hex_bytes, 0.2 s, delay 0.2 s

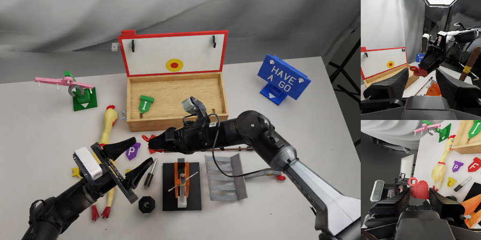R -51 625 232, -91 42 0, 41 89 21, 41. L -95 608 206, 77 3 64, 63 -10 -77, 61. Camera 899, 0 90 43, 100 0 0

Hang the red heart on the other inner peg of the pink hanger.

801803805800800800FFF7B481C7FC7EC7DA7D6613
